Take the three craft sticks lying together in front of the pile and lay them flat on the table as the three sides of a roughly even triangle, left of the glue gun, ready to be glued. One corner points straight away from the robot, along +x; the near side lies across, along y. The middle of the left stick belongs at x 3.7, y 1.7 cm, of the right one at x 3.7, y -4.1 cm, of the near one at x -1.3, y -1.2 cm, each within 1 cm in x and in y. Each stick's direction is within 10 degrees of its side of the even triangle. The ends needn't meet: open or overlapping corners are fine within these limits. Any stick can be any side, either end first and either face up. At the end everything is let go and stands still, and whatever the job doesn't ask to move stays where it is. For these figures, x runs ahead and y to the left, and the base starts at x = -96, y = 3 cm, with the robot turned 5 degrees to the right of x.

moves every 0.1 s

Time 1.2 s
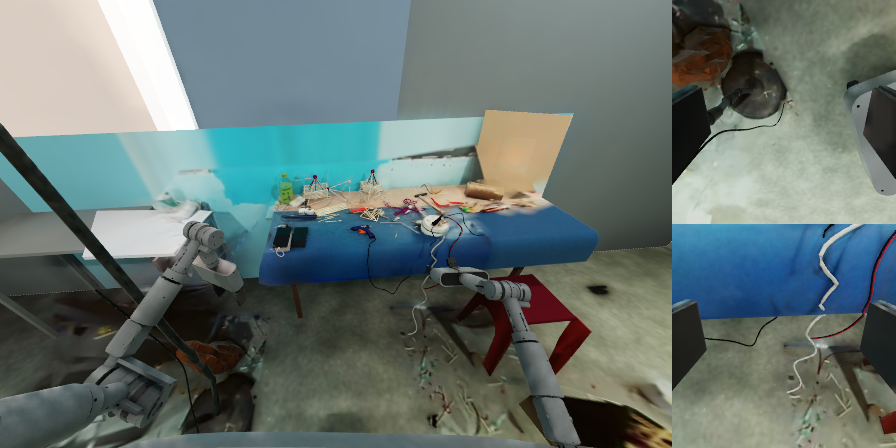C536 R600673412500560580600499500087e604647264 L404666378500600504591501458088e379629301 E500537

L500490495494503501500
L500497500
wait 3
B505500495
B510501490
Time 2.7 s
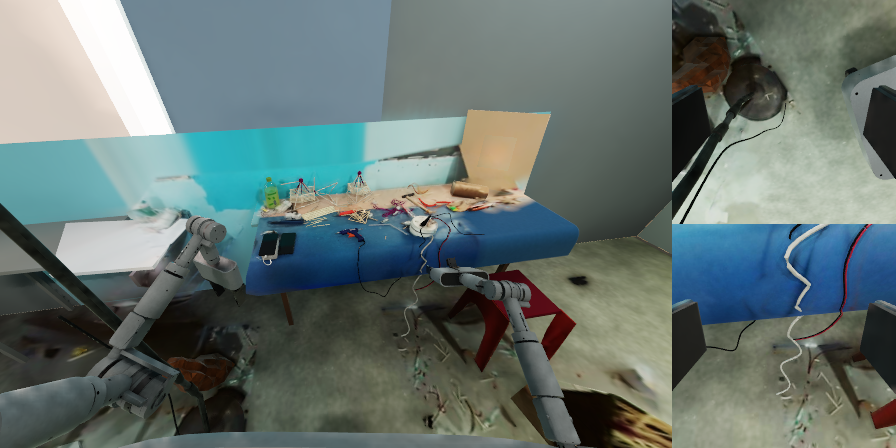C536 R603675410499560580600499502087e609649262 L408667372500600500591500458088e384629299 E500537

B519503481
B519503481
B519503481
B519502481
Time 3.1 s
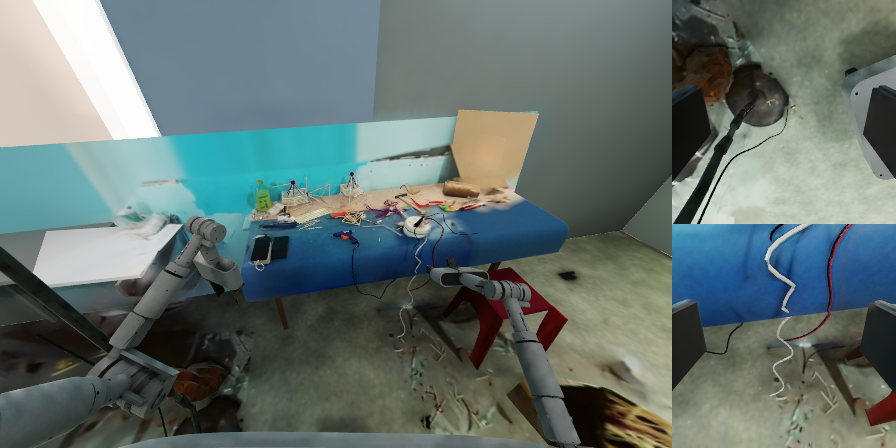C537 R599677408500560580600499501087e604652260 L404669372500600500590500457088e380631299 E500537

B519502481
B519502481
B519502481
B520502481
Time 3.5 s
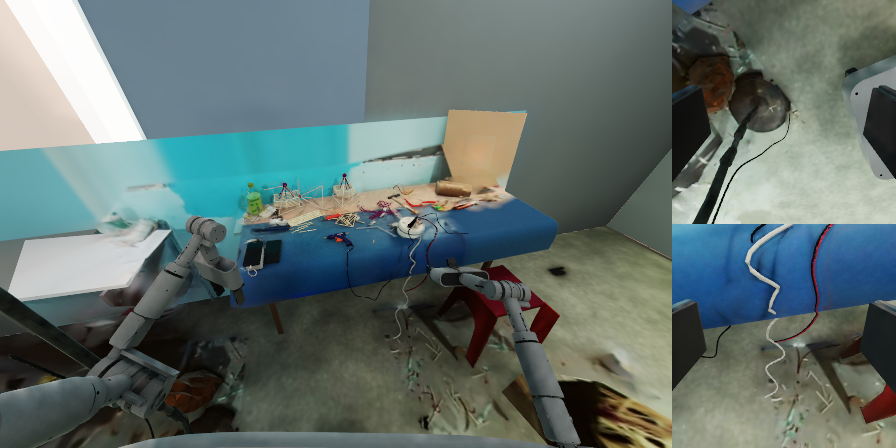C536 R601679411499560580600499502087e607653264 L406671374500600500591500458088e383633300 E500537

B520502481
B520501481
B520501481
B519501481
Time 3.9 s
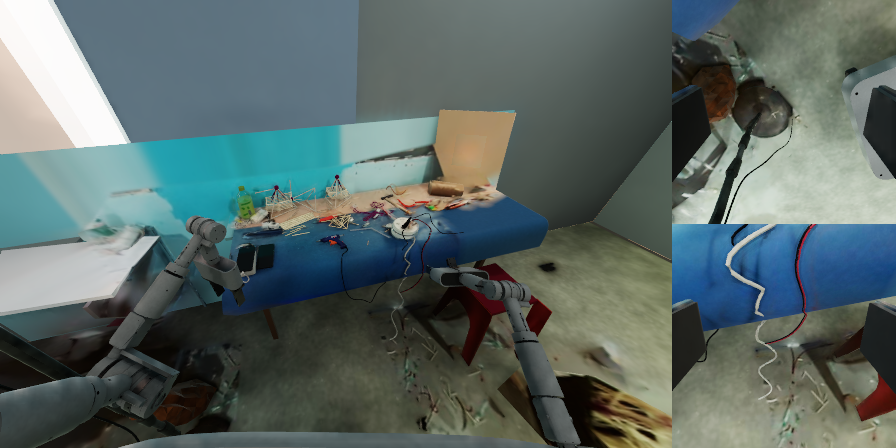C536 R601675412500560580600499500087e606650264 L406667376500600500590500457088e382629303 E500537

B519500481
B519500481
B519500480
B520500481
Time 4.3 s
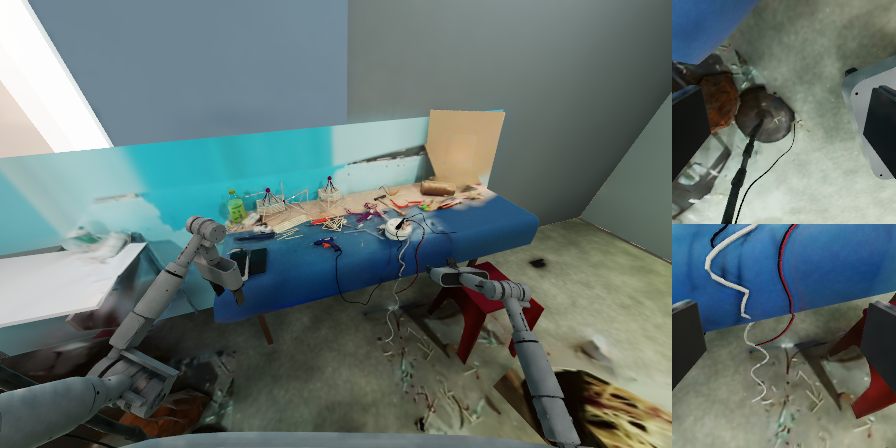C536 R603673413498560580600499503087e611648266 L409665373500600500591500459088e386627300 E500537

B520500481
B520500481
B520500481
B520500481
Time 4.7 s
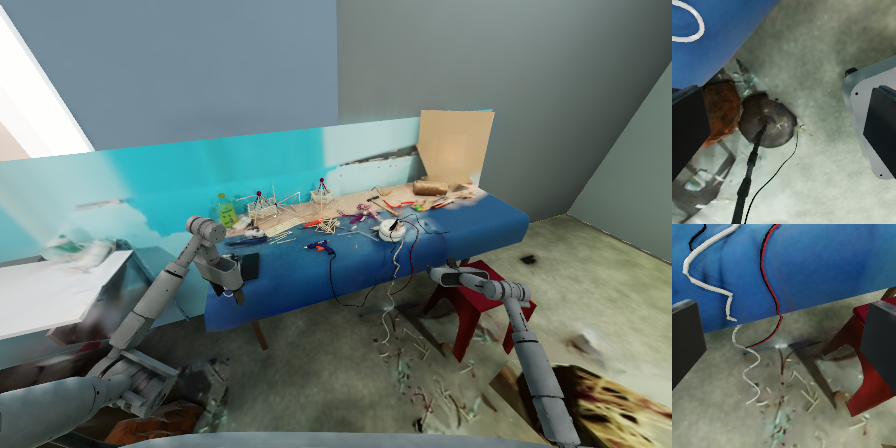C536 R602676409500560580600499501087e607651262 L407668373500600500591500458088e383630300 E500537

B520500481
B520500481
B519500481
B519500480
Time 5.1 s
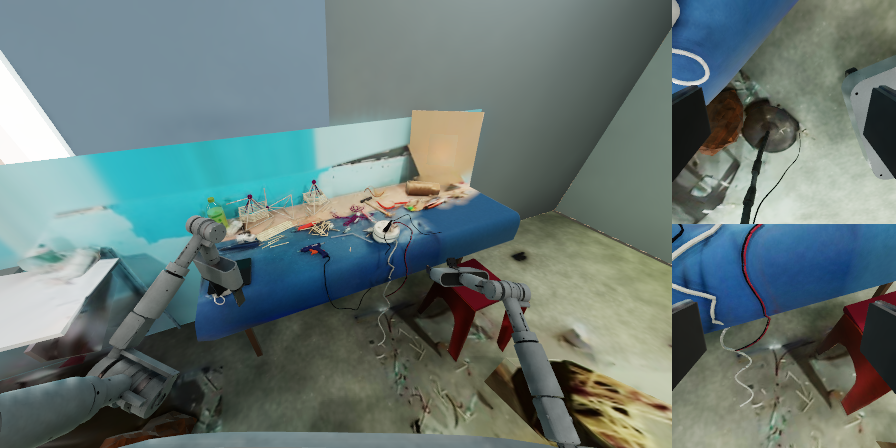C536 R599675411499560580600499502087e606650264 L405667374500600500591500458088e381629301 E500537

B519500481
B520501481
B520501481
B520501481
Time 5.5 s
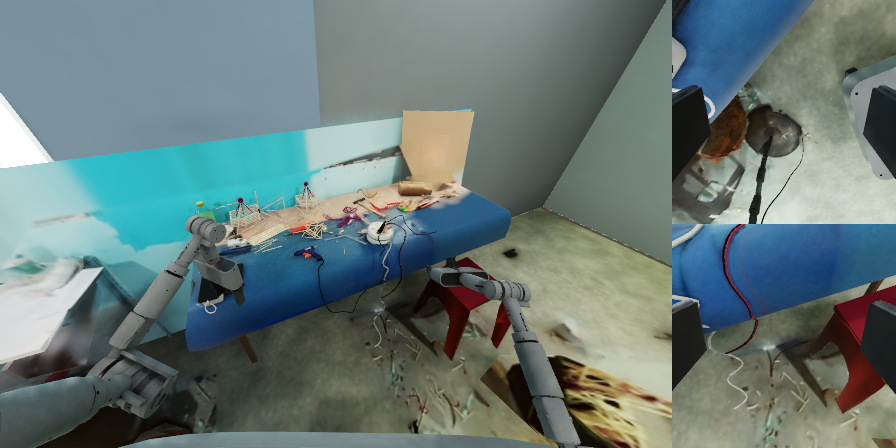C536 R601675412499560580600499502087e607649265 L406667375500600500591500458088e383629301 E500537

B520500481
B520500481
B520500480
B520500481
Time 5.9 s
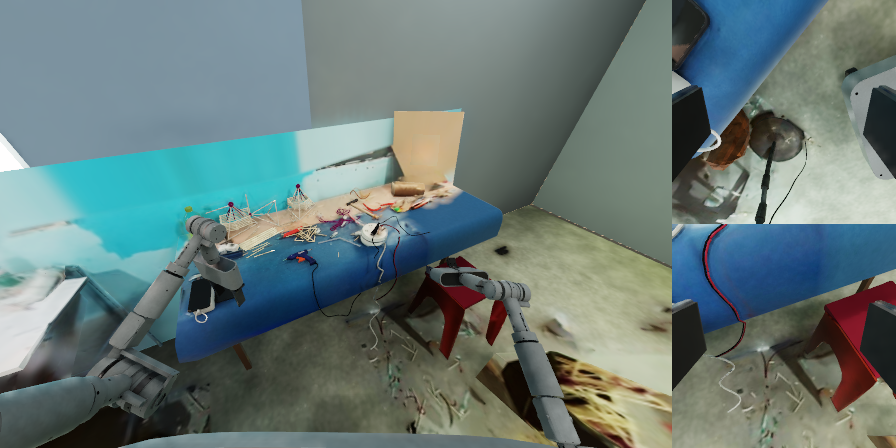C537 R602678408500560580600499501087e607653260 L407670372500600500590500457088e382632299 E500537

B520500481
B519500481
B519500481
B519500481
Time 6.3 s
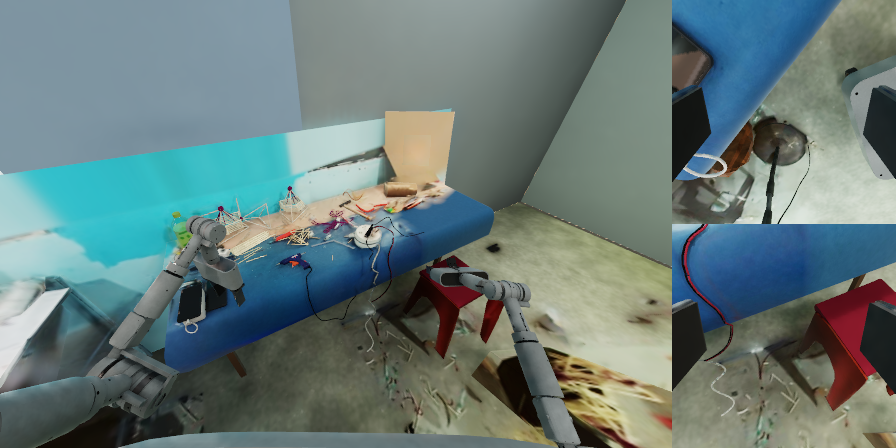C536 R598675413499560580600499502087e604650266 L403667376500600500591500458088e379629303 E500537

B520501481
B520501481
B520501481
B520500480
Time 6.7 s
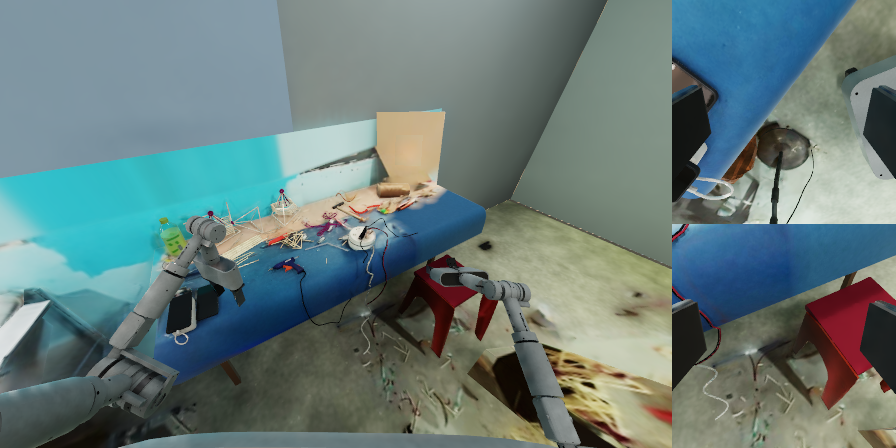C536 R600674410500560580600499501087e605649262 L405666373500600500590500457088e381628300 E500537

B520500480
B520500481
B520500481
B520501481
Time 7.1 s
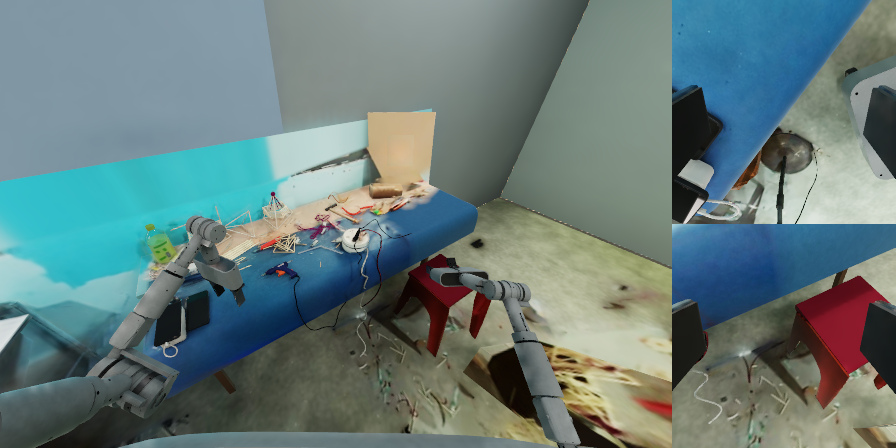C536 R599677407500560580600499500087e604652260 L404669372500600500590500457088e379631299 E500537

B520501481
B520501481
B520500481
B520500481
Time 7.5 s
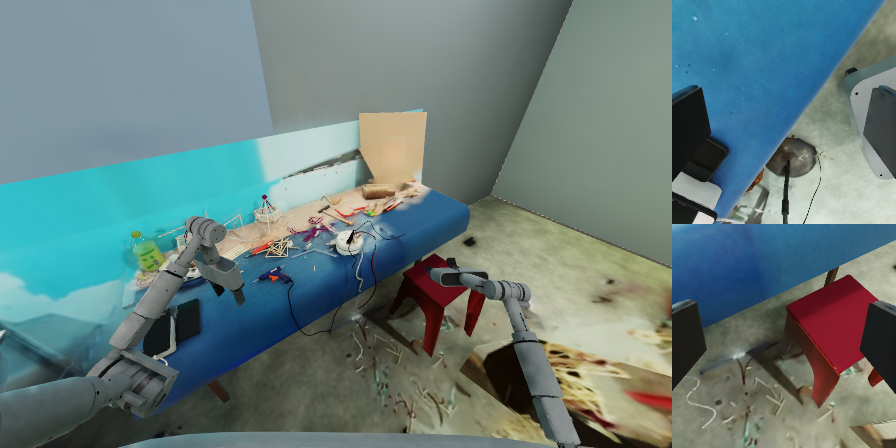C536 R602677409499560580600499501087e608652262 L407669373500600500591500458088e383632299 E500537

B520500481
B520500481
B520501481
B520501481
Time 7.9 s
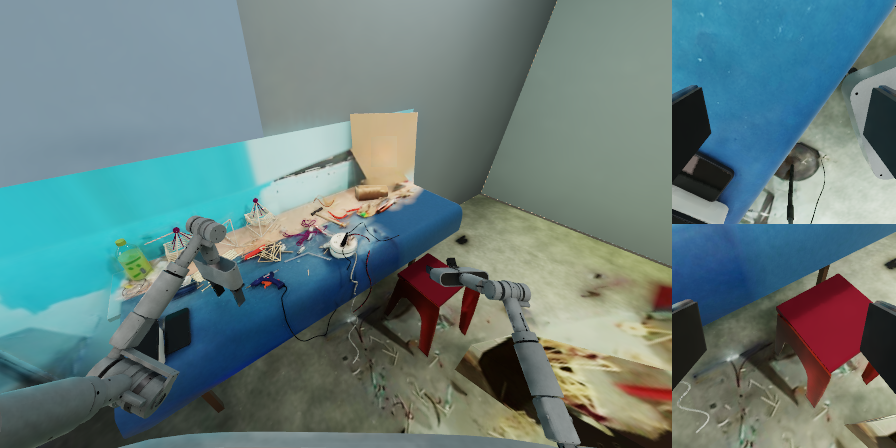C536 R600678410500560580600499501087e606653263 L405670374500600500591500458088e381632300 E500537

B520501481
B520501481
B520500480
B520500481
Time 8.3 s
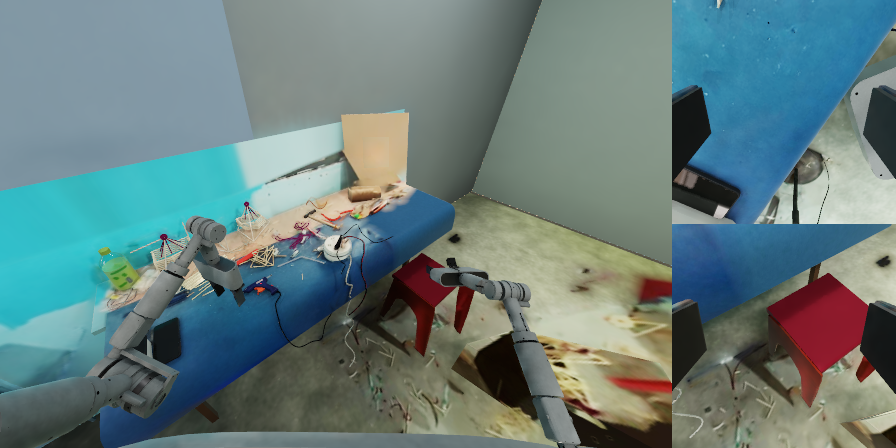C536 R600674409500560580600499500087e604649262 L405666374500600500590500457088e380628301 E500537

B520500481
B520501481
B520501480
B519501481
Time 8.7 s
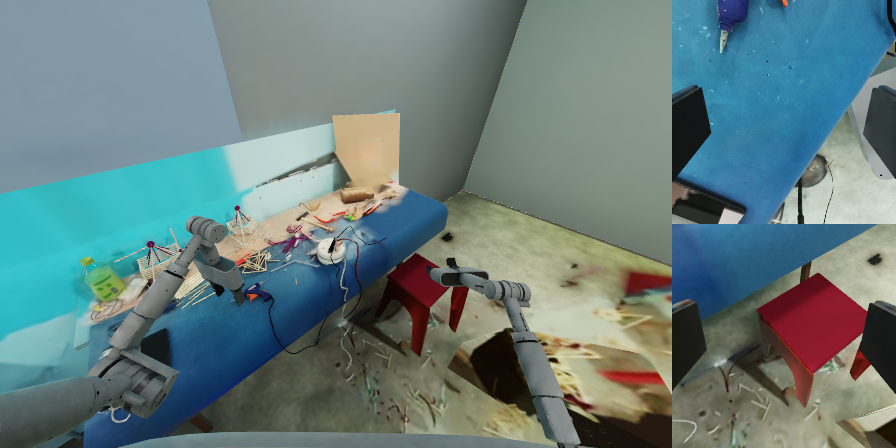C537 R604679408499560580600499502087e610654260 L409671370500600500591500458088e386633297 E500537

B519501481
B520500481
B520500481
B520500481
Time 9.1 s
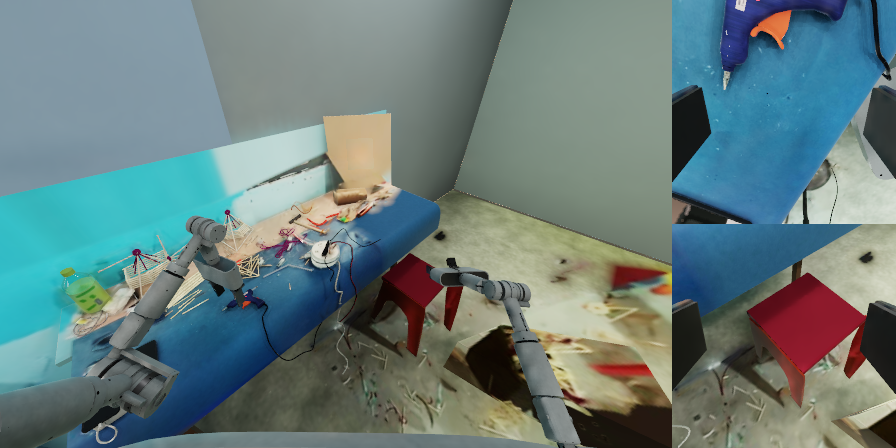C536 R600678408499560580600499501087e607653260 L406670371500600500591500458088e382632297 E500537

B520501480
B520501480
B520501481
B515501486
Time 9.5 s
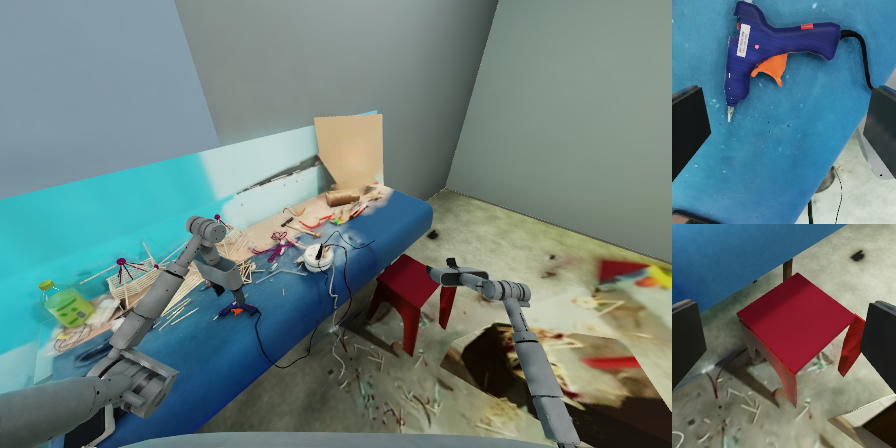C536 R600677411499560580600499501087e606652263 L406669374500600500591500458088e382631300 E500537

B510500491
B505500495
hold
hold
